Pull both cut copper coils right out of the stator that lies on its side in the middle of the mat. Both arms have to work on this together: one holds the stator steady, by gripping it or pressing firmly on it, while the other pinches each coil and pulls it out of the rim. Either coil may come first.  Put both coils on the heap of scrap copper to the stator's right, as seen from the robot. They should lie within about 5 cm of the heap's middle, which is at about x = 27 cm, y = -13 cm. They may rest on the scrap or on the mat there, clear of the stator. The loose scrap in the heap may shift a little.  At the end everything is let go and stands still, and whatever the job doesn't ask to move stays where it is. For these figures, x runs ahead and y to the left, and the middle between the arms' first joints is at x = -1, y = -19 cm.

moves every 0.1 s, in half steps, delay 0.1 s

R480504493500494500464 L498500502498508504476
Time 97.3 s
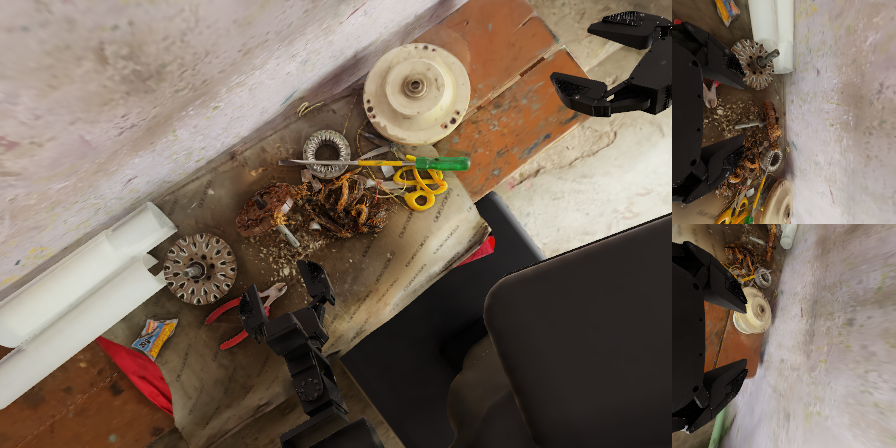C588 R586679320437559550563502578083e658636213 L474712237463560571589499546083e536639123

R461506487500488500464 L494500504497514508476
R422514475500478500467e542490557 L485500507495526514479e423496477
R394518465502470500480e548496585 L481500509493536520489e404494473
R379528450500464500494 L479498513490544523500
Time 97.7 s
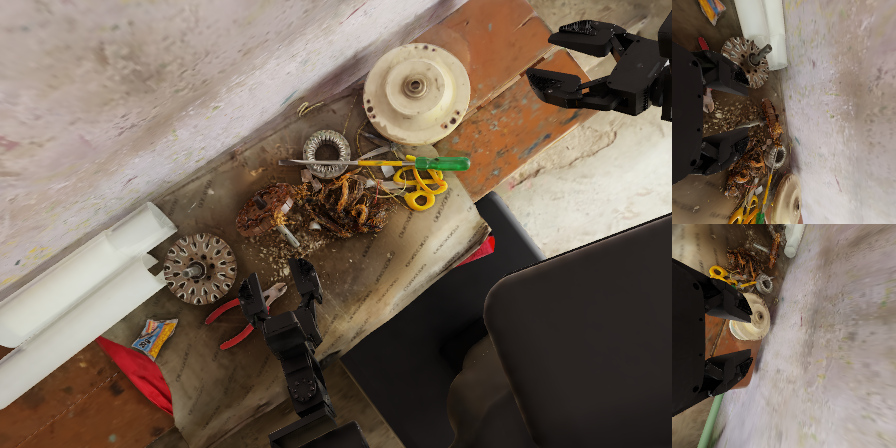C588 R575680317432560543554501584050e662637221 L472712238470560574594506533060e527639121

R375532449498464500500 L479500513490544523500
R372534443498462500500 L475498512490544525500
R374534443500460500500 L475500510490544525500
R378538440500460500500 L477500512490544523500
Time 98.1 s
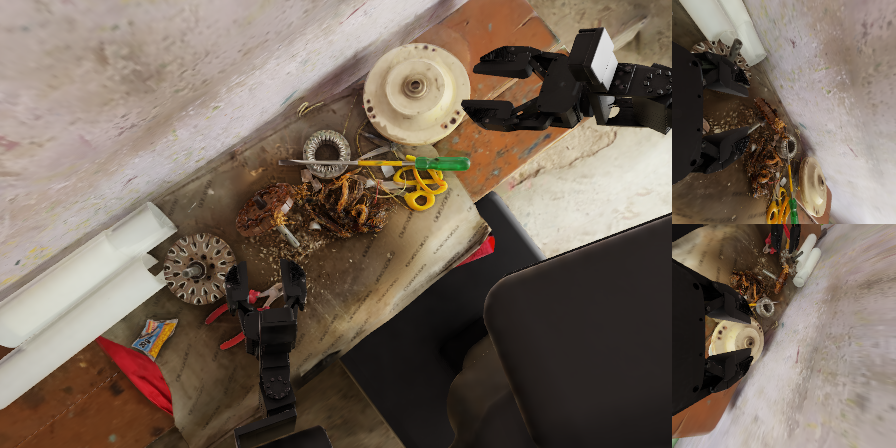C588 R550687307424560524530501595047e664643243 L469712240484561578597524501059e508637118

R380540442500462500500 L477500510490544523500
R382544436500462498500 L475498512490544525500
R384548436502462498500e423542605 L475500510490544525500
R386548432502462500500 L475498512490544523500
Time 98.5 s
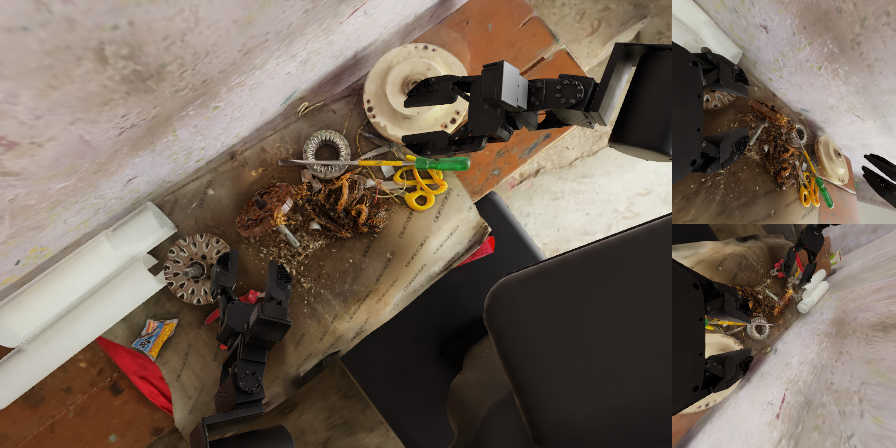C588 R523697293421561500501500600047e651653268 L465713243500566576585540465059e488632121

R390552430500462498500 L475500512490544523500
R397552429500462498500 L475498512492542524500
R402550433500464500500 L479500511490542523500
R429540449500474500500 L485502507493532518500
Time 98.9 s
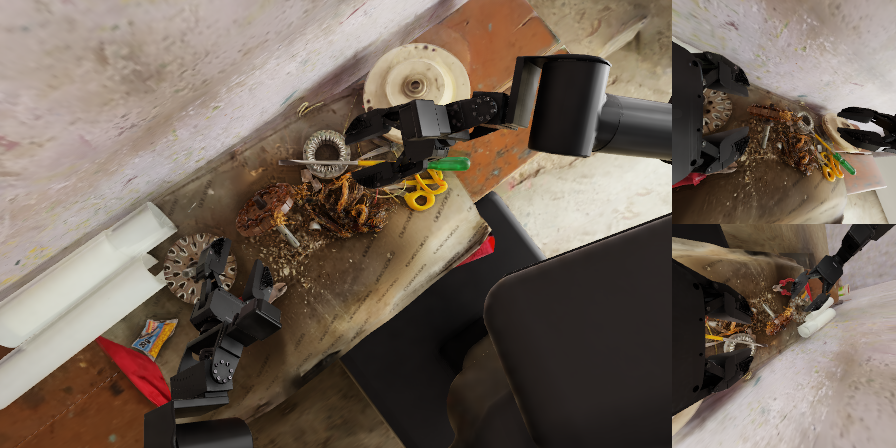C588 R502707279423561480475500597047e635660280 L461713245512572569563548439059e474628126

R452530465500484498500 L487500507495522512500
R477516484500492498500 L496502502498510504500
R492504495
hold
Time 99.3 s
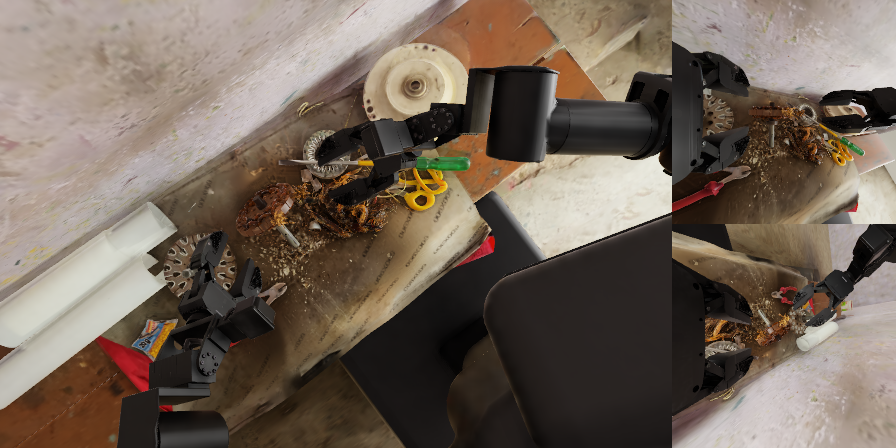C588 R496710275426562474468500595047e626662283 L459712246515573566554550433059e468626130

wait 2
L503510508
L507520518
L510532531
L509540541
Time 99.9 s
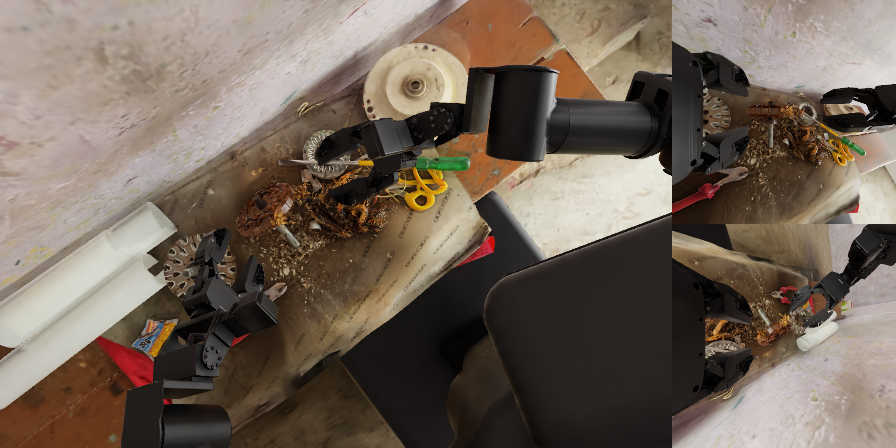C588 R496710275426562474468500595047e626662283 L460716248515574566554550432059e468628131

L509538539
L508534537
L504526528
L505520522
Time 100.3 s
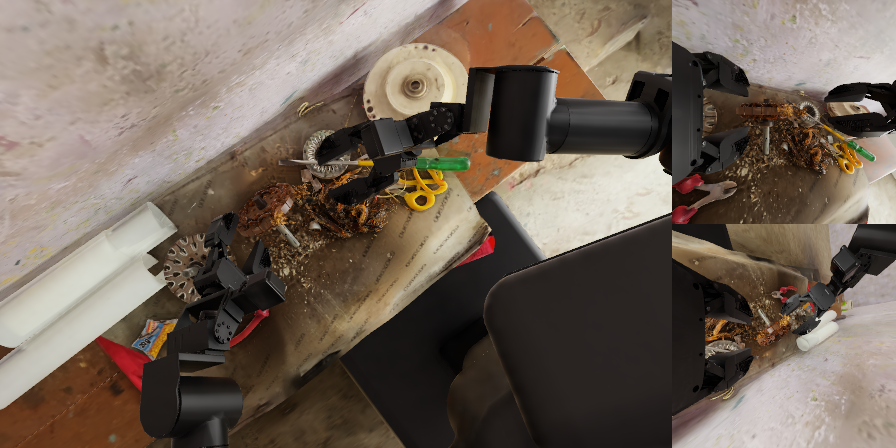C588 R496710275426562474468500595047e626662283 L462724255515573566554550433059e469637137

L501510510
L502502504
hold
hold
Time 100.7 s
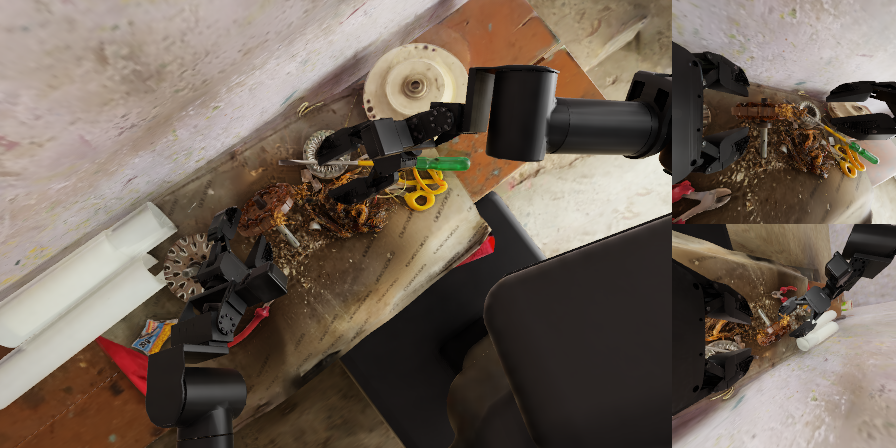C588 R496710275426562474468500595047e626662283 L462725256515573566554550433059e470640139

R489508491 L500500500500500502460
R477514484 L500500500500500502460
R462522475 L500500500500500500460
R454530475 L500500500500500500468
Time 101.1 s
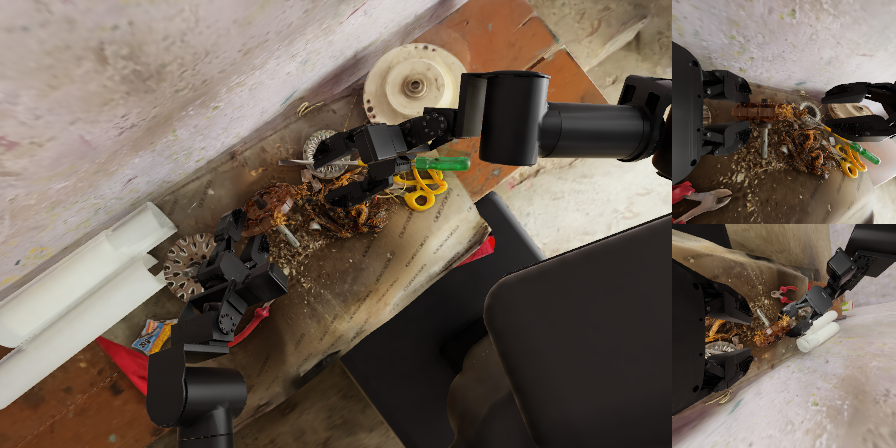C588 R492713273426562474467500595047e622664282 L462725257514573566554550433028e470640139

R459532479 L500500500500500500474
R467528486 L500500500500500500474
R474522492 L500500500500500500474
R478516493
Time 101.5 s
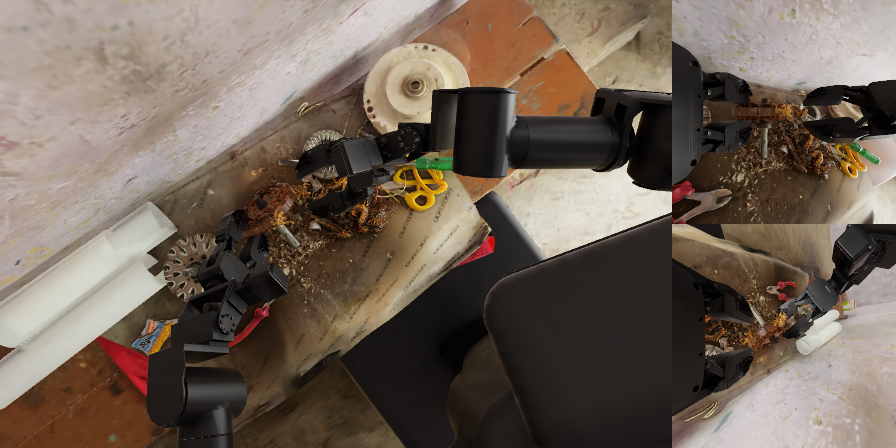C588 R485719269426562474467500594047e616666280 L462725257514573566554550433028e470640139

R488508497
R496502500
hold
hold
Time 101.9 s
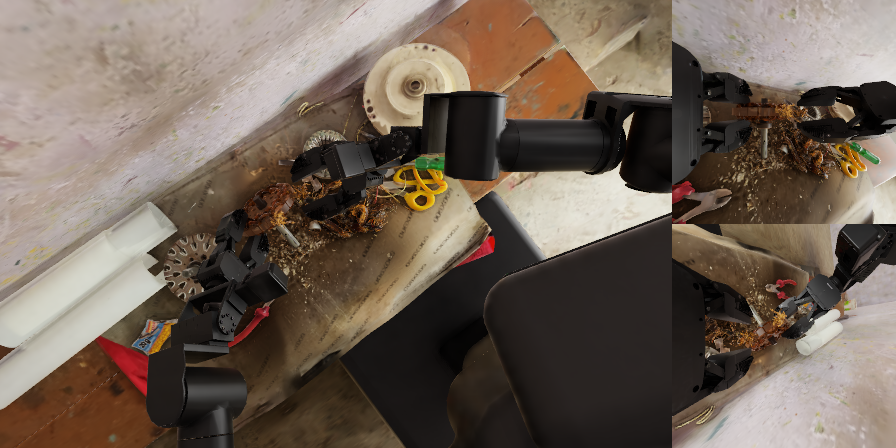C588 R484720269426562474467500594047e614666279 L462725257514573566554550433028e470640139

R498498500500500500460
R498498500500500500460
R498500500500500500462
R500500496500500500479
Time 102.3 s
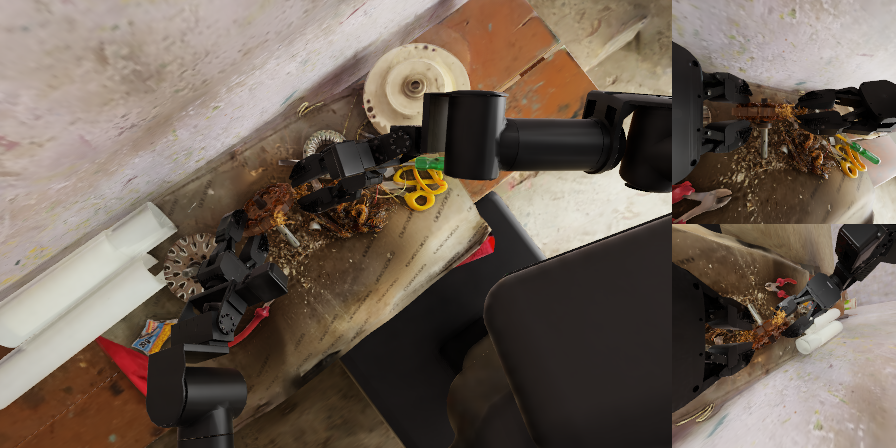C588 R484720270426562475467500595022e614666279 L462725257514573566554550433028e470640139

R500500496500500500479
R500500496500500500479
R508496501
R516492503
R534488506
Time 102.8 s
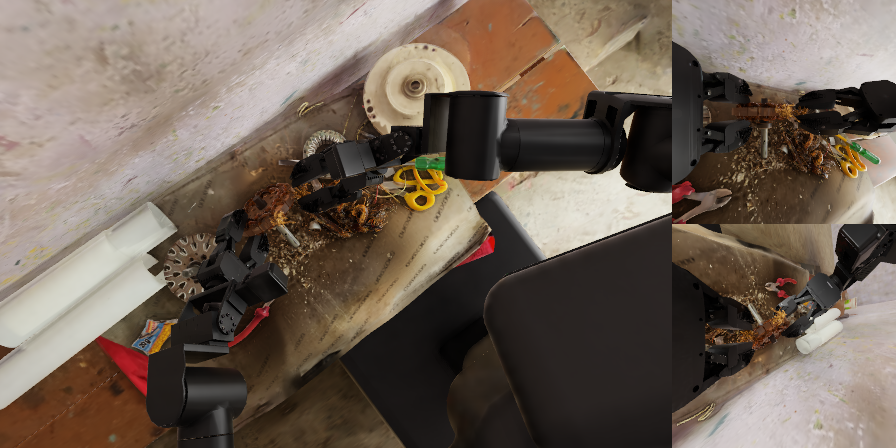C588 R485719270426562475468499595022e615666279 L462725257514573566554550432028e470640139

R547486509
R551508481505508488490
R552530447507514480490
R541544427505512480490
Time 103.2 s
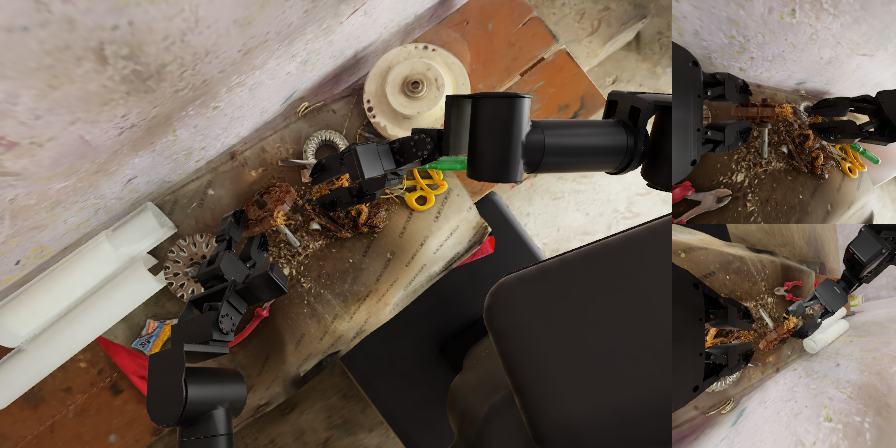C588 R494720268428567479471499596022e621666278 L462725257514573566554550432028e470640139

R536556442505512478490
R518550471503510484490
R505542488501506490490
R502536506502504496490
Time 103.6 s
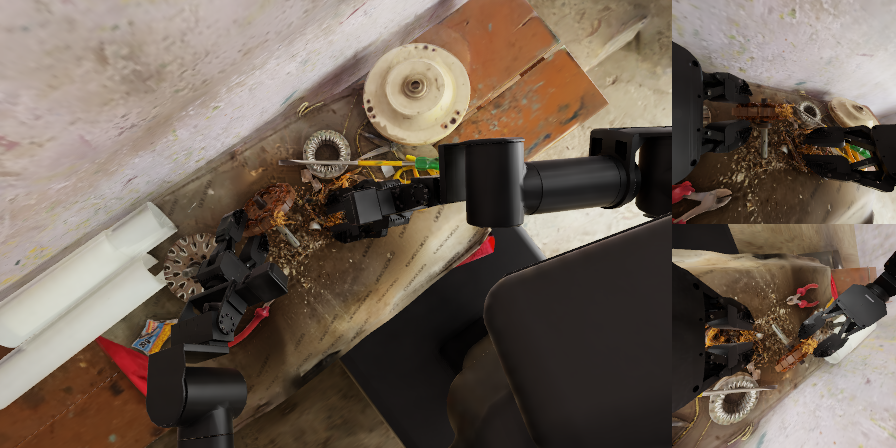C588 R499730258436575486478500598022e619669270 L462725257514573566554550432028e470640139

R502528506
R502514506
R504508506
R500502506
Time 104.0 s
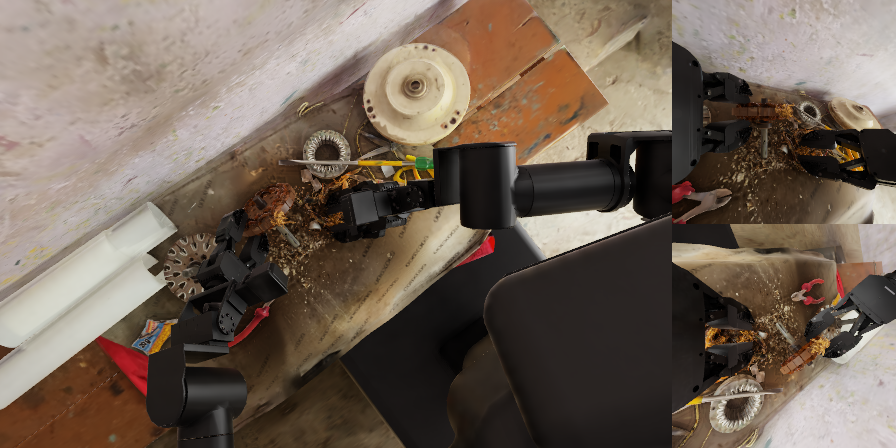C588 R499735258437576486479500598022e619669268 L462725257514573566554550432028e470640139

R502502506
R502500506
R500500506
R500500504
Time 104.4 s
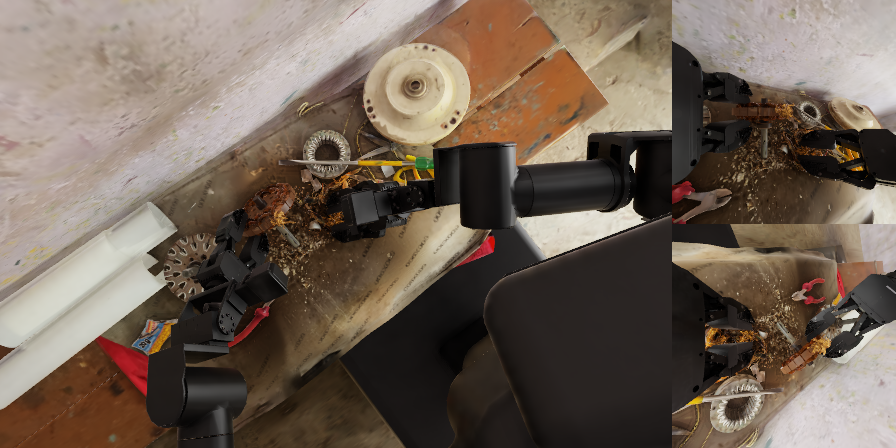C588 R500735258437576487479500598022e619669268 L462725257514573566554550432028e470640139

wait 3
R500500502500500500525
R500500502500500500525
R500500500500500500522
R500500500500500500510
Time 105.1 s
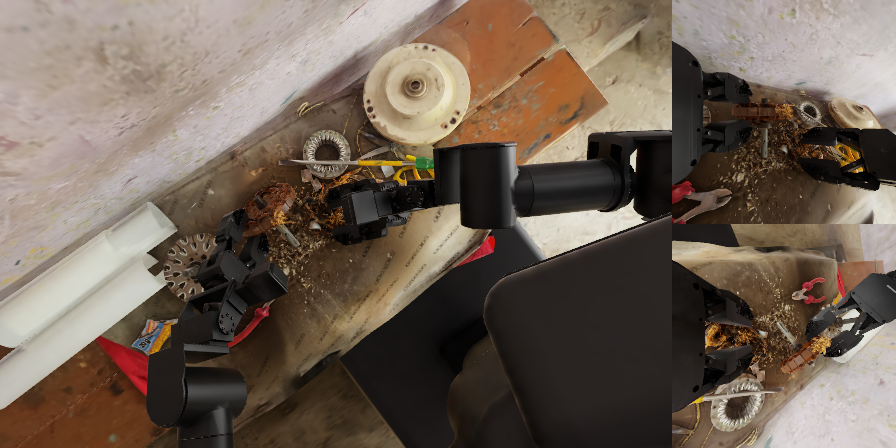C588 R500735258437576487479500598043e619669268 L462725257514573566554550432028e470640139

hold
hold
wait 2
R506484500
R510470499
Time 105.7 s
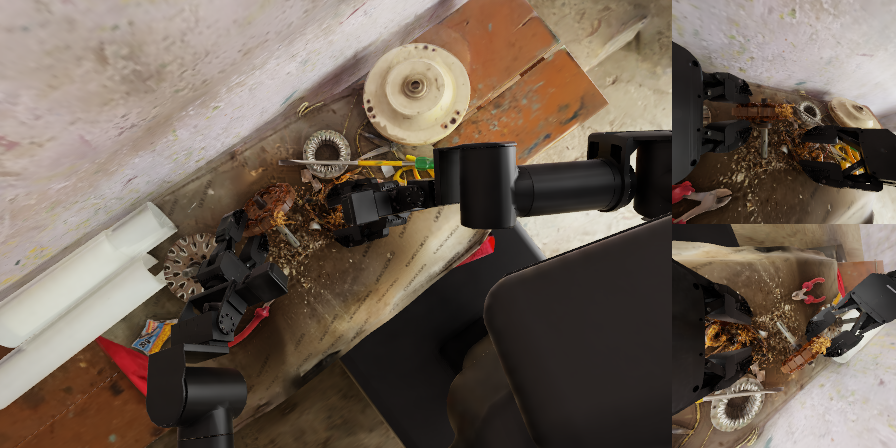C588 R500734259437576487479499598045e619669268 L462725257514573566554550432028e470640139

R498446496504506504500
R484428493505510508500
R463406487505516516500
R449398491509522521500
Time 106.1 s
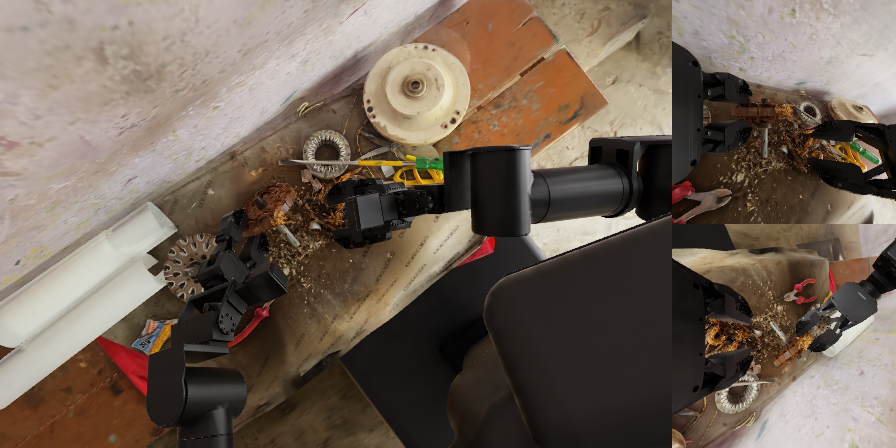C588 R497721259432573495487494599045e618670264 L462725257514573566554550432028e470640139

R443408488509522521500
R443420484507520518500
R443466488505516516500
R439504490505514514500
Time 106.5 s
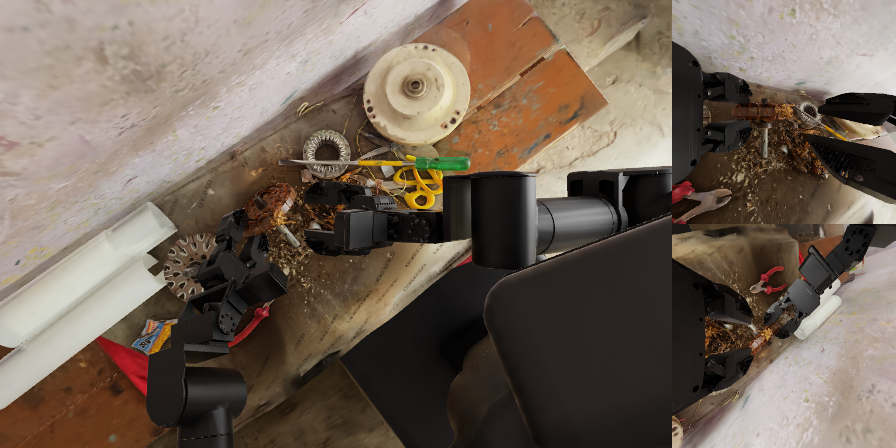C588 R484704258422562511504487599045e612672255 L462725257514573566554550432028e470640139

R456530497504510504500
R466526492500504502500e478502507
R476520500e483500521
R480518505
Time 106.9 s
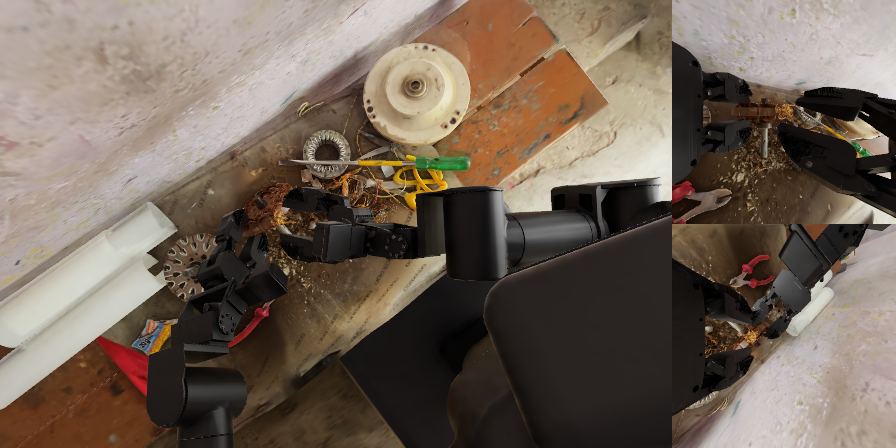C588 R477709258421559516509486599045e608673252 L462725257514573566554550432028e470640139

R488512501
R494504498
R498500496
R498498496
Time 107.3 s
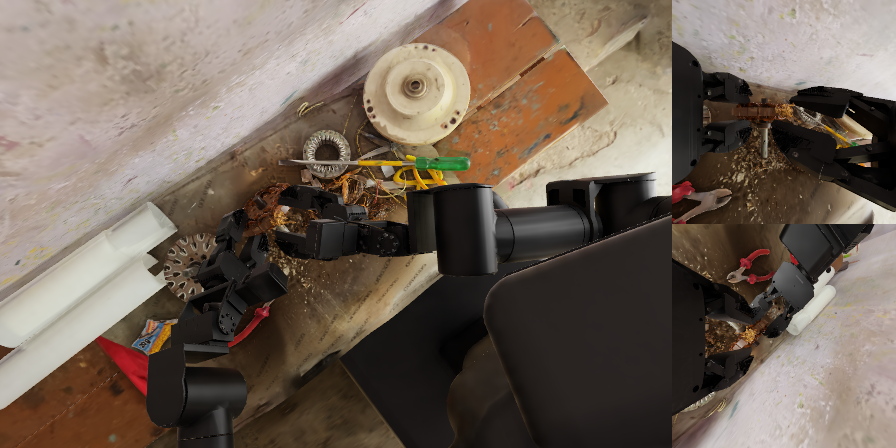C588 R476711258421559516509485599045e606673253 L462725257514573566554550432028e470640139

R498498496
R498500496
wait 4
R500500500500500500460
R500500500500500500460
R500500500500500500463
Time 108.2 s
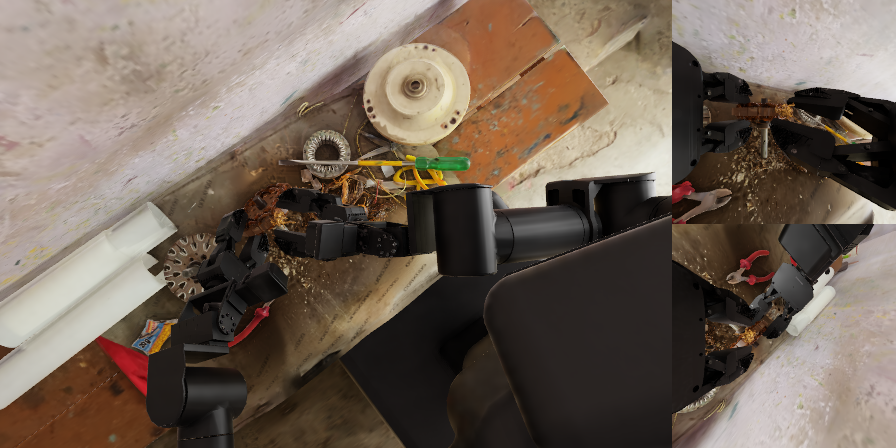C588 R476711258421559516509486599030e606673253 L462725257514573566554550432028e470640139

R500500500500500500479
R500500500500500500479
R500500500500500500479
R504492498
R508484495
R521470491
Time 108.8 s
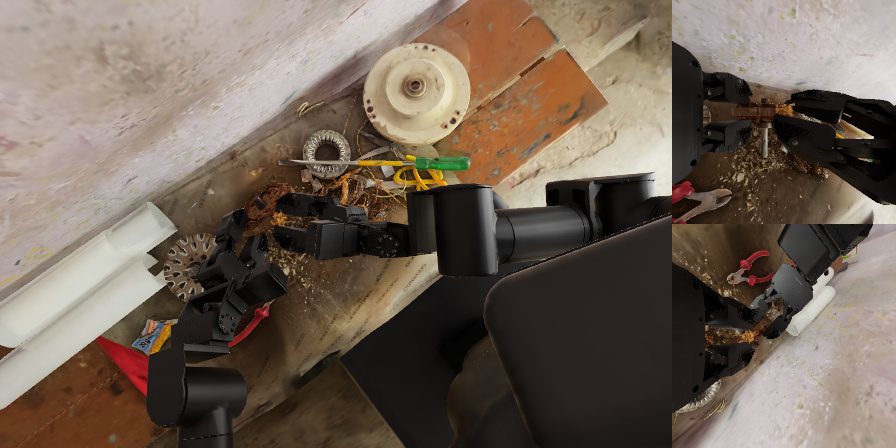C588 R476710258421559516509486599022e607673254 L462725257514573566554550433028e470640139

R531462490e519498511
R560486504500498500490e558494528
R581510519502496502490
R600530529502496502490
